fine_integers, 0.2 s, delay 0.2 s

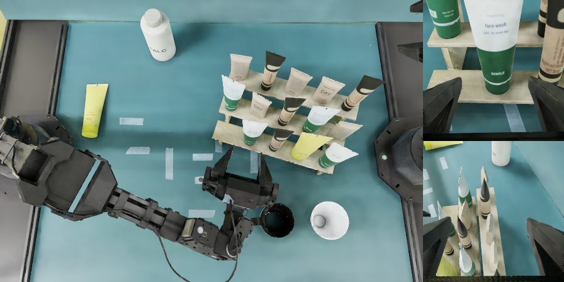R 90 -254 404, 33 80 -50, 92 -39 0, 62. L -11 -56 98, 94 -21 -25, -23 -97 -3, 57. Camera -173 -2 778, 27 3 -96, 2 -100 -3
8992,-25420,40386,-19419,-12864,-11123,6240,-1100,-5572,9846,23754,-2996,18472,5697

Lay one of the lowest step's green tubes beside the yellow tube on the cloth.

8991,-25420,40381,-19426,-12880,-11108,6240,-636,-5899,11066,23493,-2797,18453,5594
